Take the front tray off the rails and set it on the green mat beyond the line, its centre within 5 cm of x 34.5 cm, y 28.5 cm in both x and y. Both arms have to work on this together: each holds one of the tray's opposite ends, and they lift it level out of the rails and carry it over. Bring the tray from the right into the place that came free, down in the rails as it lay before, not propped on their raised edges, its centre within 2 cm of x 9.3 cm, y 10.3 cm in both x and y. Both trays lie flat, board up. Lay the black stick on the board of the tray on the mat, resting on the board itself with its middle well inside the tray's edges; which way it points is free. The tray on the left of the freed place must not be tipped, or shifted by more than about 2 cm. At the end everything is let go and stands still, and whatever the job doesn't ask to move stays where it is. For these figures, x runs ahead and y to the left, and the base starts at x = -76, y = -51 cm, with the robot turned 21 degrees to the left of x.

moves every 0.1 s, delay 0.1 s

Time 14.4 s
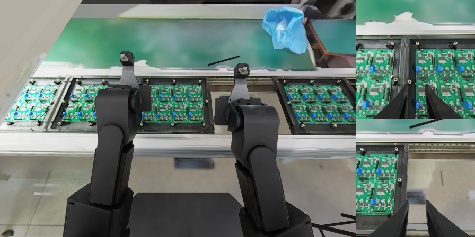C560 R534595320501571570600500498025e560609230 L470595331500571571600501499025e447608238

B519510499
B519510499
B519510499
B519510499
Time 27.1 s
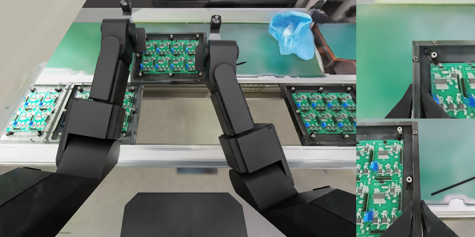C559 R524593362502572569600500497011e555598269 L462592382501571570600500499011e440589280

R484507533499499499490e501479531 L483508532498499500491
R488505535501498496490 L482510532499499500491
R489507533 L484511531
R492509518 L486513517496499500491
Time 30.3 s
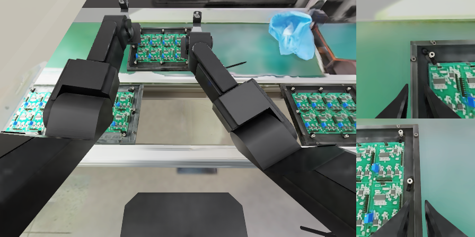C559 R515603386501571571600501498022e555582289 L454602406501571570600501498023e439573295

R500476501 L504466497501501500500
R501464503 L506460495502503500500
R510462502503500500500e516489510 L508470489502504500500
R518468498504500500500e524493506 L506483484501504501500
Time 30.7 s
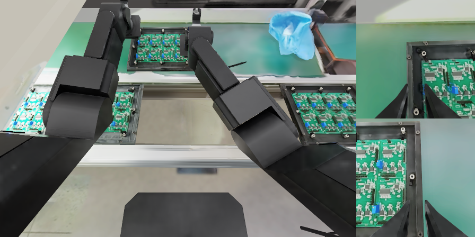C559 R514598384500574567600501498022e557581290 L456594403503574567600500496023e439574295

R530484491502500499500 L504496478499505501500
R532493486 L502500476499505501500
R531499483500500500500 L501496477500504502500
R532499482 L504493478500505502500
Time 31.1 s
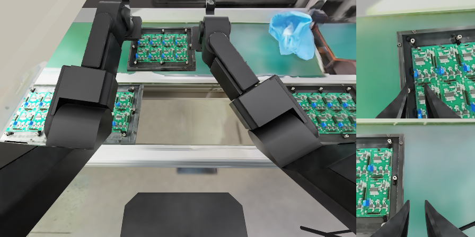C559 R525593381502574568600500498022e567581289 L459593395507577563599499490023e438578291

R532495484500500501500 L506493478499505501500
R533494484 L504494478499505501500
R534494484500501501500 L507496480500506501500
R534496483 L509497482501507502500
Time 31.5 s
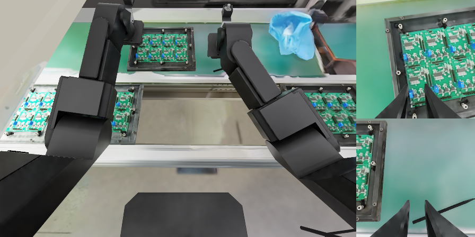C559 R537594373501576565600500498022e578584283 L463592386512580559598499482023e437582287

R534495485501500500500 L514498484501509502500
R535496485 L516498487502510501500
R536496486 L517499488502511501505
R536497486 L516501487501510502505
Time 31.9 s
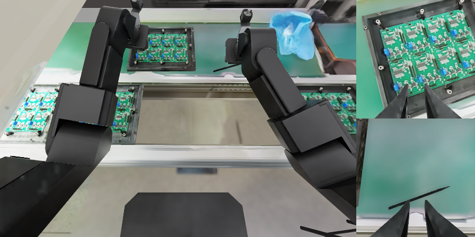C559 R549594367501576565600500499022e589585276 L471592381520580557595499469024e436584284

R536498487e532495482 L516501487501510501500
R536497488e532493482 L518501487502511501500e489500497
R538496488501501499496 L517501487502510502500e489498498
R534498487 L514502487501510503500
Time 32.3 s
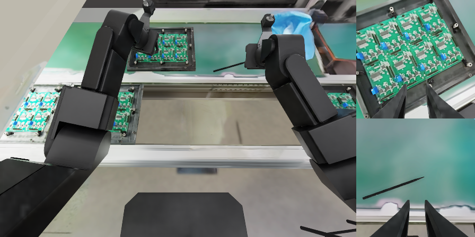C559 R563595362501577564600500499022e601584269 L479593376528580553589498455027e436585283

R535498487501501500495 L518501487501511501500
R537497487 L519501487501511501500
R537496487 L520502486501511501500
R537497487e527489477 L521502487501511501500
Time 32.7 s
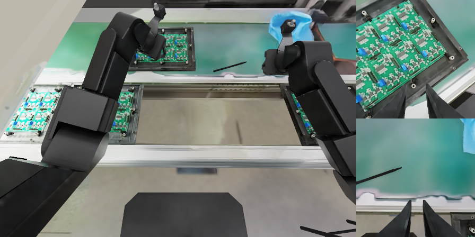C559 R576596357500577564600501499016e610582260 L487594372535580549581500442027e434584283

R537498487e527488476 L523502488501510500500e494496503
R538497487 L523501491502509500500e495494505
R536497487 L519500496503509503500
R535497487 L517496502503507502500
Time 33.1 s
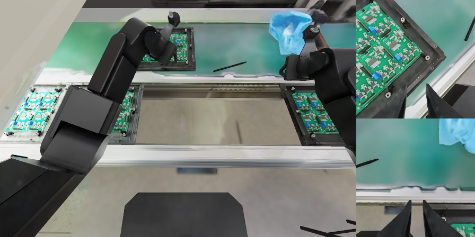C559 R591597351500577564600501499016e620577250 L497596367543579543571500430027e435583285

R537497487502501499494 L521495504503507501500
R537497487502501499494 L524497503503507500500
R538499486 L529497501502507500500
R538499487 L531496501502508500500
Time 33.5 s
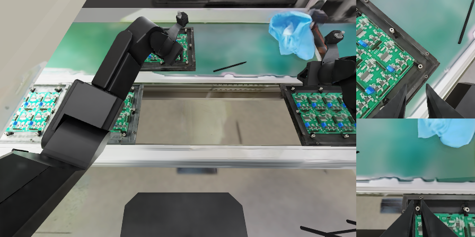C559 R602597346500576565600501500010e626574242 L503597368545579542566502425027e436581287

R540500487 L529495503503508500500e510488514
R540500487 L527496503503507501500e510488513
R540500487 L527497501502507501500
R540500488 L529497501502507500500
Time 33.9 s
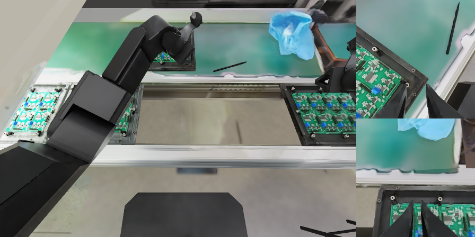C559 R615598341499576565600501500010e632568234 L512597369549578539558504419027e440578291

R540500487 L530497501502508500500
R540500487 L528497502503508500500
R540500486 L527497503503507501500
R540500487 L527498502502507502500
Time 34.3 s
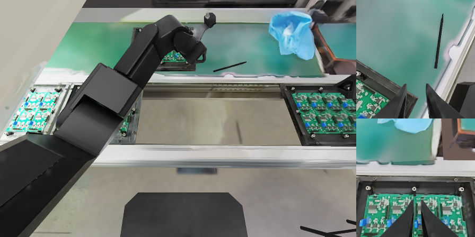C559 R628598336499576565600501500010e636562227 L523597369554576535550504413027e445575295

R540500487 L528497501502507501505
R540501487 L528497502503507501505
R541500486499502499495e505490490 L527498502503507501500
R541500486499502499495e504491491 L526498502502507501500
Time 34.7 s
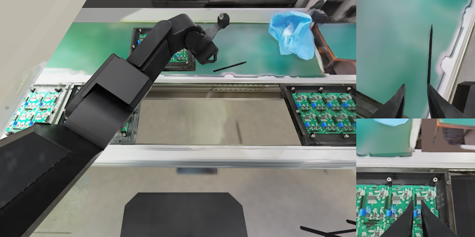C559 R643599330499576565600500501006e639556222 L534597370558575531540507409032e452569300

R539501490501503500495 L525498502502506501500e515480513
R534502492 L522499502502505502500e513481512
R525501494 L516500500502504502500
R520501497 L515500499
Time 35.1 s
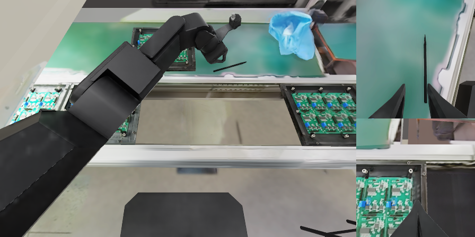C559 R654601327500576565600501499000e640554220 L540597371559575529535508407032e456565303

R518502499 L514500498
R517502500 L513499499
R514498502 L512498500
R510497503 L510497501e505489506
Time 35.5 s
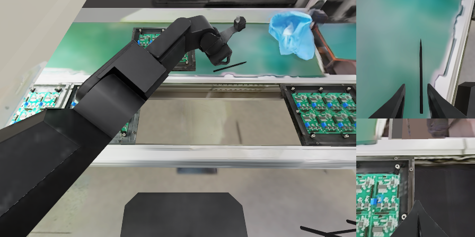C559 R660603326500576565600501498000e640553221 L544599370560575528534507406032e459563304

R510498503 L509497500e504489506
R510498503 L507497501502502501500
R511498502 L505498502
R510497502 L506499500
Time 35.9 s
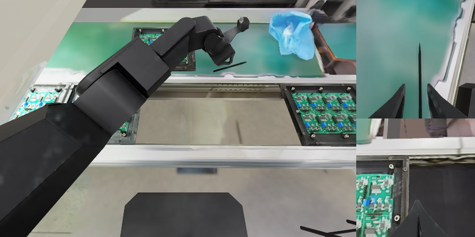C559 R662604326500576565600502498000e640552222 L546599370560575528534508406032e460561305

R507497502 L509496499
R504496503 L508495498
R502495503 L506494499
R501495503 L505494500
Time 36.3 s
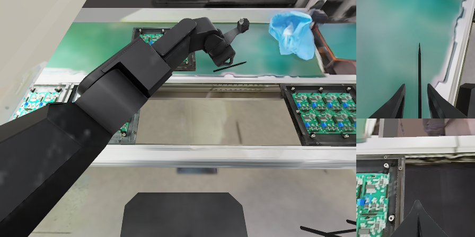C559 R664604326500576565600502498000e641552223 L547600370560575528534507406032e461561305

R501495503 L505494500
R501495503 L505495500
R501495503 L505496499
R501497502 L504497499
L502498499
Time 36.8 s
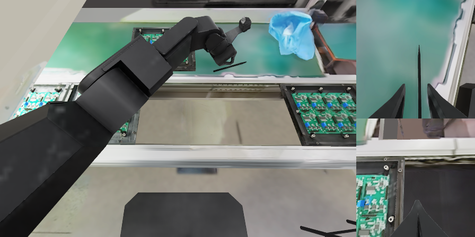C559 R664603327501576565600501498000e641552223 L548599370560575528533508406032e461560305

hold
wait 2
R498507499500499504500 L502506500
R496512499500499508500 L504512500501501501500
R499515499499502509500 L504515499
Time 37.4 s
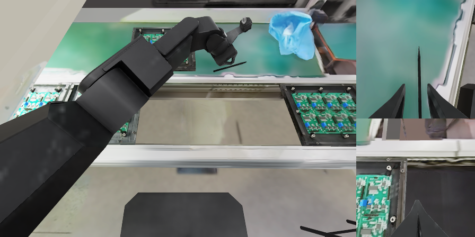C559 R664603327497575566600504500000e641552224 L549600370560574529532511406032e462560305

R499514499499502506500 L501513499
R495515499499501506500 L498512501
R495514499500500507500 L497512501e501495502
R496514500500500507500 L498512500e501495503
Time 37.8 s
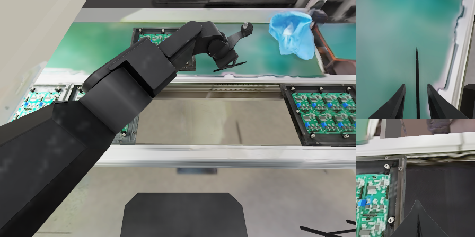C559 R664606327493575565599510500000e640553225 L550603370560574529532511406032e463559305

R497515499499501507500 L495511501
R496514499499501507500 L493511503
R496513499500501506500 L494511502
R497510499500501504500 L494509502
